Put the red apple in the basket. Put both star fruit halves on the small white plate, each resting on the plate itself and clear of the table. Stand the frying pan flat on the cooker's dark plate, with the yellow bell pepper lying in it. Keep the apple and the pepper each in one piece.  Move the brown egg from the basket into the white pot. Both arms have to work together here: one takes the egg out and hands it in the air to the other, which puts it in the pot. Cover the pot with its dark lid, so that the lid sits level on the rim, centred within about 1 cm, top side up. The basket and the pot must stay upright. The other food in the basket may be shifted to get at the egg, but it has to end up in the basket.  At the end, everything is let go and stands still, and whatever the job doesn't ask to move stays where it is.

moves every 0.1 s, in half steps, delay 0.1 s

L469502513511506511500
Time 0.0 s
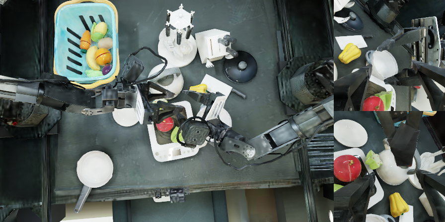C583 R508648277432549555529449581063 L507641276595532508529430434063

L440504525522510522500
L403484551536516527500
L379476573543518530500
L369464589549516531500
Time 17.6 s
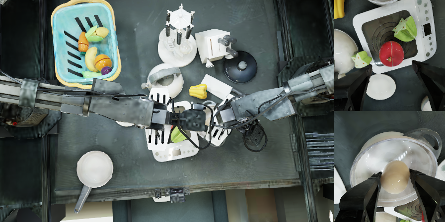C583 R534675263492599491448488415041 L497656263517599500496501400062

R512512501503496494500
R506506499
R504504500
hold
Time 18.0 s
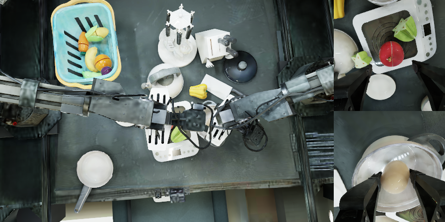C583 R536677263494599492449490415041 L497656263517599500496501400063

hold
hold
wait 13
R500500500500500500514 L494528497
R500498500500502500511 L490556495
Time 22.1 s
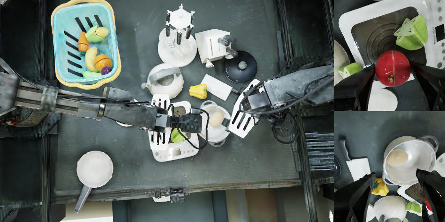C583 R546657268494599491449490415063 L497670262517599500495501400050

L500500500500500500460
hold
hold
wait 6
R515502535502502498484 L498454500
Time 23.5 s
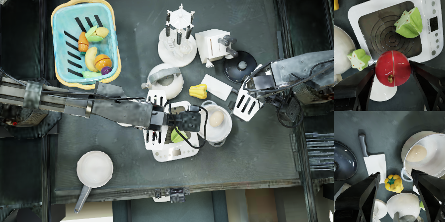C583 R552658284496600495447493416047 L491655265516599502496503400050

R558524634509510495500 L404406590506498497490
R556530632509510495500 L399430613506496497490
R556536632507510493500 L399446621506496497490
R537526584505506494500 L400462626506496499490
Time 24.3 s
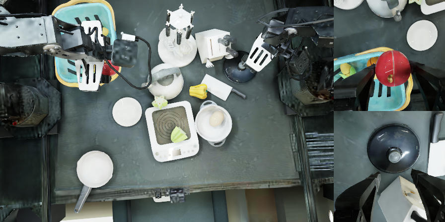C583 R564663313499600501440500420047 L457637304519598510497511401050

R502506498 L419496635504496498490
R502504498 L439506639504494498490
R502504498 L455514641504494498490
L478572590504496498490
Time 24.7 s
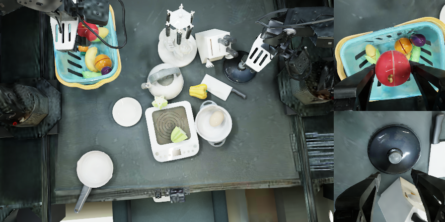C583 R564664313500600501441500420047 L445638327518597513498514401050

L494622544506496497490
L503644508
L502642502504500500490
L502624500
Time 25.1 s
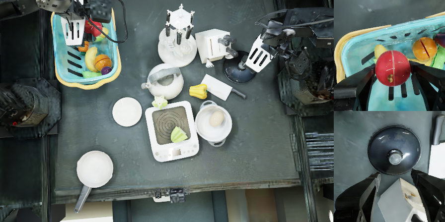C583 R564664313500600500441500419047 L444659333520596517500517402050

L500610498
L500570498
L500534498
L498514498
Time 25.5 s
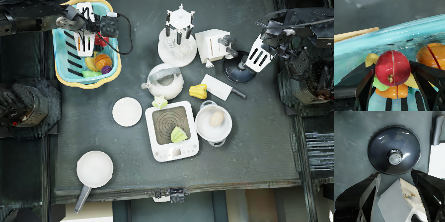C583 R564664313500600500441500419047 L445671333520596518499518402050

L498510498
L498510498
L498510498
L498506500
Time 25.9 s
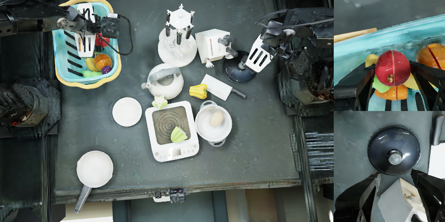C583 R564664313500600500441500419047 L445672333520596517499518402050

hold
hold
hold
hold
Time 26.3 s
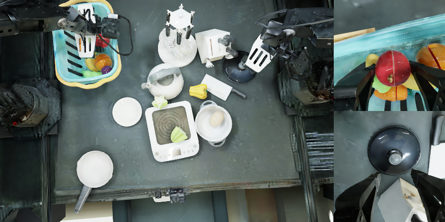C583 R564664313500600500441500419047 L445673333520597517499518402050

hold
L500500500498498498514
L500498500500498498512
L498454500500500500510
L498410502
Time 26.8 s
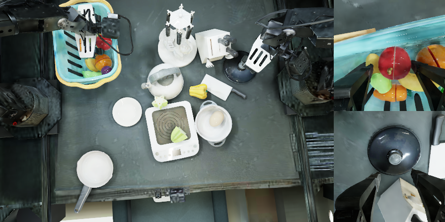C583 R564664313500600500441500419047 L444672332519597516500516401060

L505370488500494500500
L514354475498486500500
L544366438496480502500
L571380408496476502500
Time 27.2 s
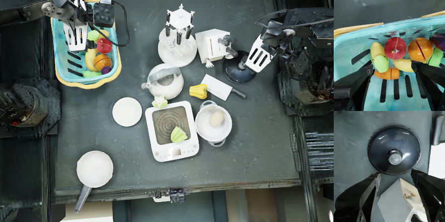C583 R564664313500600500441500419047 L445651327515598515511513401060

L597416386494478503500
L607442379494478503500
L613470380494478503500
L615484378494476503500
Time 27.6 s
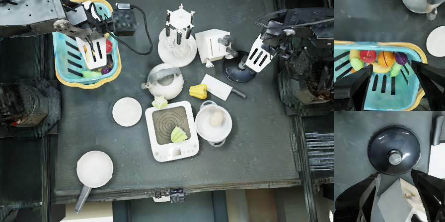C583 R564664313500600500441500419047 L462641306510599512528509404060

L617498378494476503500
L617506378493476505500
L617516378491476505500
L615522378492474503500
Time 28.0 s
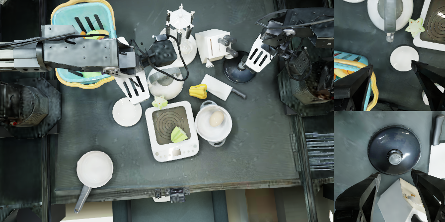C583 R564664313500600500441500419047 L482644285504600509544506411060

L613532380492474501500
L611538380492474501500
L607550379490476501500
L601558383490474501500
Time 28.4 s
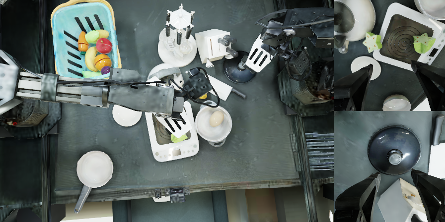C583 R564664313500600500441500419047 L501654264499600504560504420060

L565534424494484499500
L531502465
L513480491
L510478501
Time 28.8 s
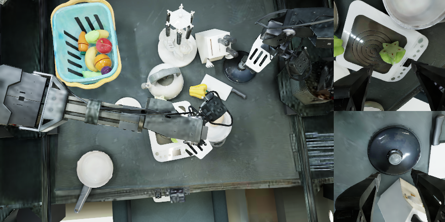C583 R564664313500600500441500419047 L509661255497600501566503425060

L508478501
L508478501
L506482501
L504486500
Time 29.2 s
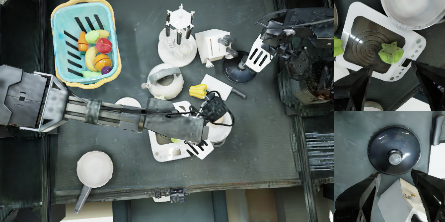C583 R564664313500600500441500419047 L509659255498600501566502425060

L502488502
L502488500
L502488500
L500492500
L500492500
L500494500
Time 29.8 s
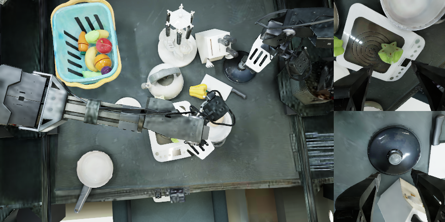C583 R564664313500600500441500419047 L510658255499600501566502425060

hold
hold
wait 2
L494530497
L490556497500498500500
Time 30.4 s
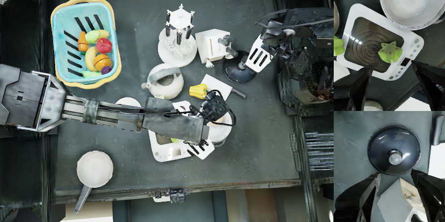C583 R564664313500600500441500419047 L510659255500600501566501425060

L490574497
L492578499
L496564500
L498556498
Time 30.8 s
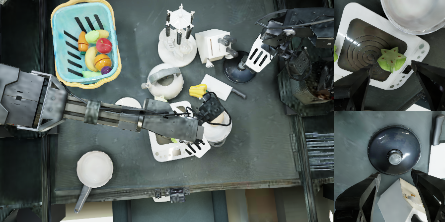C583 R564664313500600500441500419047 L510667255502600501566499425060

L494548497499500506500
L492538499501500508500
L490532499501500508500
L490530499501500508500
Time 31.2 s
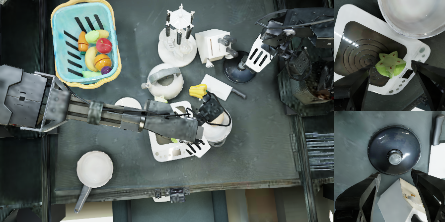C583 R564664313500600500441500419047 L510669255502600501567499425060

L494526499
L494526499
L496520500
L498510500
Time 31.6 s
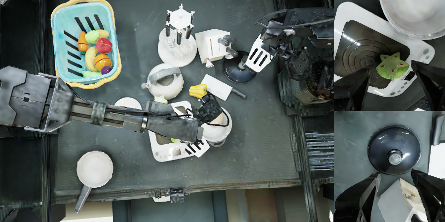C583 R564664313500600500441500419047 L509672255499600501567501425060

L498506498
hold
hold
hold
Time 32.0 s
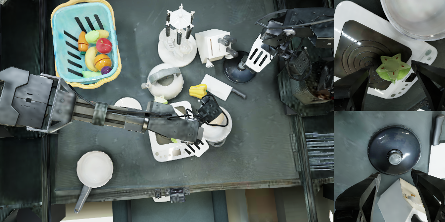C583 R564664313500600500441500419047 L509673255499600501567502425060

L500498498500500498460
L500498498500500498460
L500496500500500500460
L498496500500500500460
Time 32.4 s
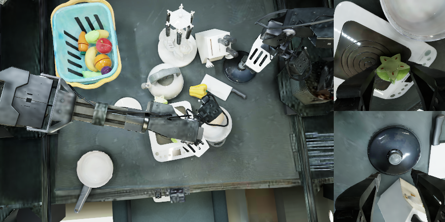C583 R564664313500600500441500419047 L509673255499600501567501426042

L498498500500500500460
L500496498500500498460
hold
hold
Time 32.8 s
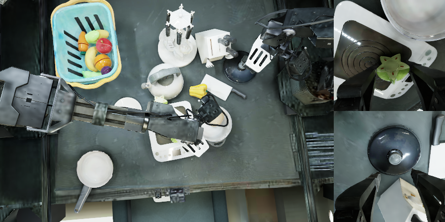C583 R564664313500600500441500419047 L509673255499600501567501426041

hold
hold
L490464503
L481430506
L434436522503500494490
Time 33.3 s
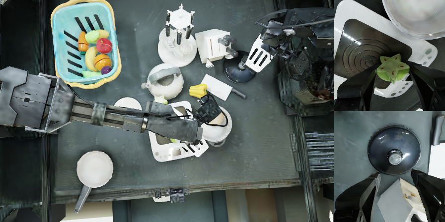C583 R564664313500600500441500419047 L508669255498600501567502426041

L392458536507500491490
L367482544507500489490
L359498546507502489490
L357514545509500491490
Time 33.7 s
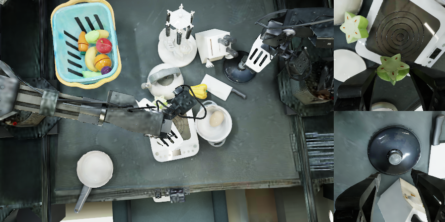C583 R564664313500600500441500419047 L486664262504600505567501425041

L357522547509500491490
L388538538507500493490
L417550529507502495490
L454566520
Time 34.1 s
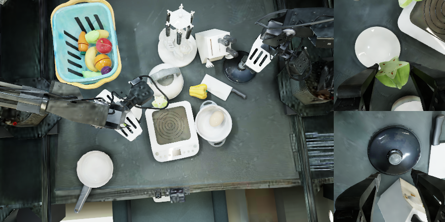C583 R564664313500600500441500419047 L465669269510599509567500425023

L481574512502500502477
L493556505500500504485
L495536506501500506485
L495522506501498506485
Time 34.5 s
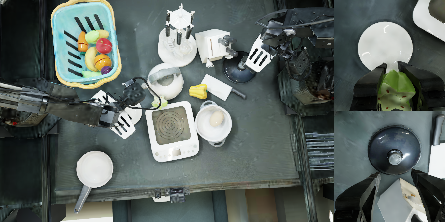C583 R564664313500600500441500419047 L464676269512599510566499425015

L495518506
L495518506
L495516506
L497512506
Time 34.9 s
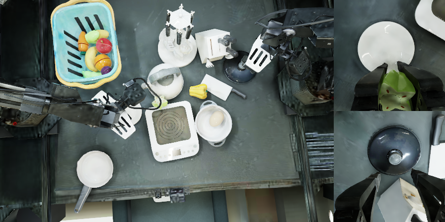C583 R564664313500600500441500419047 L463677269510599510566501425014

L499506506
L500502504
hold
hold
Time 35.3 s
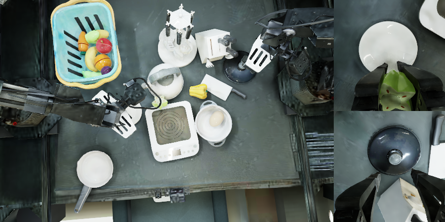C583 R564664313500600500441500419047 L463678270509599510566502425014

hold
L505492507505496494514
L509486511511492491510
L516484526524482480516
L521482536535476473508
L520490542545474466505
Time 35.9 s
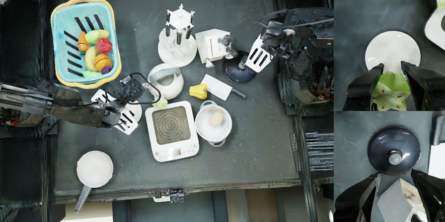C583 R564664313500600500441500419047 L466677275516596524577504436030

L522496548552472462500
L518506546549476468500
L514510541544482476500
L509510529531490485500
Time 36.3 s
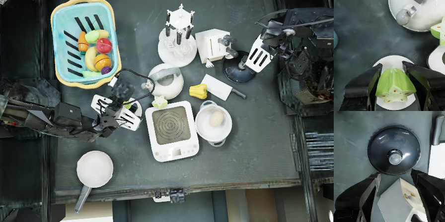C583 R564664313500600500441500419047 L470677283528580553589500454031

L503512516521496492500
L497508506512500499500
L494504501506502501500
L494500495
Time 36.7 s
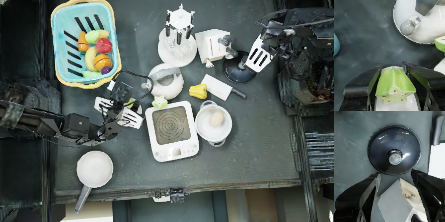C583 R564664313500600500441500419047 L471678286529574560590500457031

L494500495
L494500495
L494500497
L496500498
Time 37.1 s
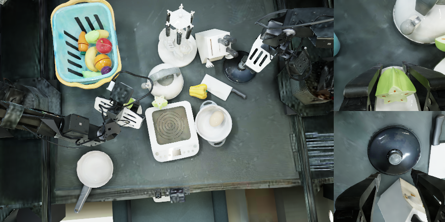C583 R564664313500600500441500419047 L471678286529574561590500456031

hold
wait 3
L504500504
L509504509
L509504509500500500513
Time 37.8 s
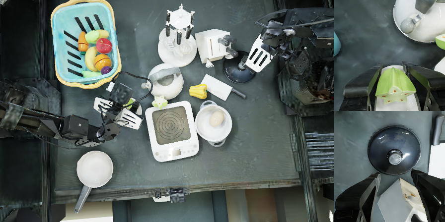C583 R564664313500600500441500419047 L471678286530574561589501455031

L507506511500498502513
L505504509500498500524
L506500505498498500518
L506500503498500500512
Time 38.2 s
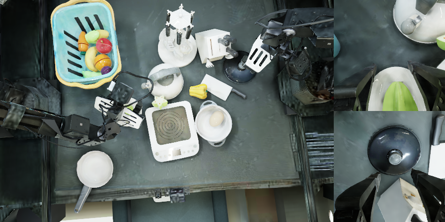C583 R564664313500600500441500419047 L471679286530574561589501455058

L506498503
L510460503
L514422501
L524398498490480497500
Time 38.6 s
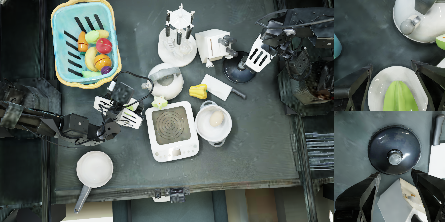C583 R564664313500600500441500419047 L471674286529574561589503454061

L526396496480462498500
L541410494470448499500
L553420489466444499500
L572444480466442501500
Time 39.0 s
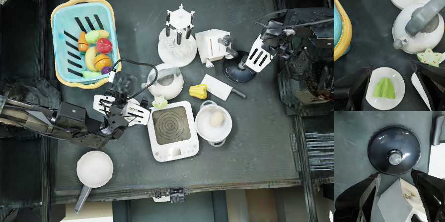C583 R564664313500600500441500419047 L476658284513582556598499479061

L585466474468444503500
L589502472468444503500
L587530476466444501500
L557526487478462498500
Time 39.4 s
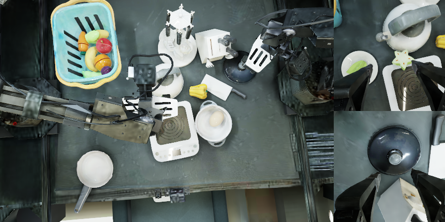C583 R564664313500600500441500419047 L490658279494591540599501513061

L530508499488482497500
L516494501496494496500
L512492503
L512492503
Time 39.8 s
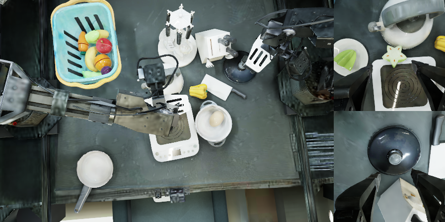C583 R564664313500600500441500419047 L492660278491593536598502520061

L512492503
L508494503
L506498505
L504498502
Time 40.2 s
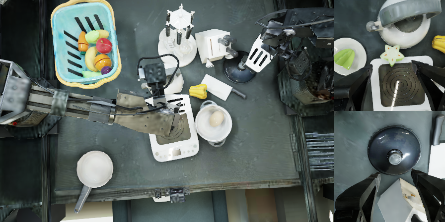C583 R564664313500600500441500419047 L493659278492593536598501520061

L502498502
hold
hold
R500522498 L500526504
R498546496 L497552510
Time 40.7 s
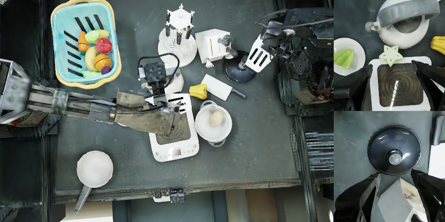C583 R564665313500600501441500419047 L494659279493593535598500521061

R500564496 L491572513
R503568494 L489574515
R502552498 L491560511
R500536498 L493544509
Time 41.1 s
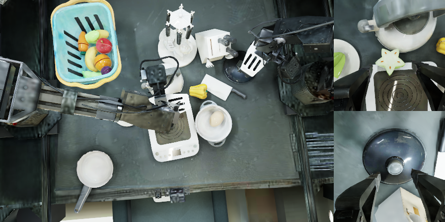C583 R563675313499600501442500419047 L494670280493594535598499521061

R502520498 L493526507
R502510498 L492514503
R504504496 L492510503
R504504496 L492508503
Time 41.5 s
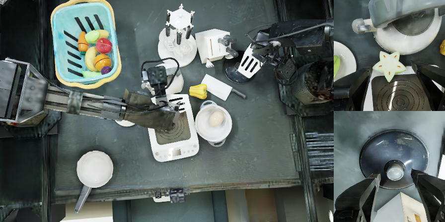C583 R563678313499600501442500419047 L495673281493594535598499521061

R504504498 L490508503
R504502496 L492506503
L494504501
L496504502
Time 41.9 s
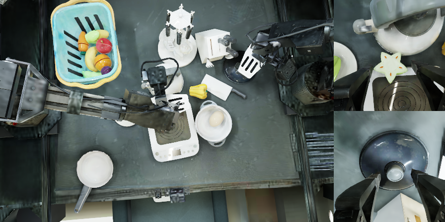C583 R563678313500600500441500419047 L494673281493593535598500521061

L496502502
hold
hold
hold
R500500502500500500460 L500498498502500500460
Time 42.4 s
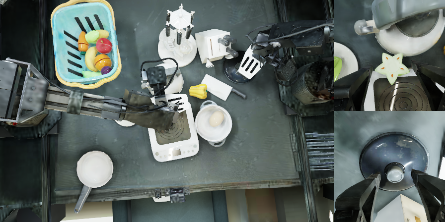C583 R564678313500600500441500419047 L493674281492593535598500521061

R500498500500500500460 L500496500502500500460
R498498500500500500468 L500496498500500500460
R498498500500500500476 L502498498500500500460
R500500502500500500476 L502498498500500500460
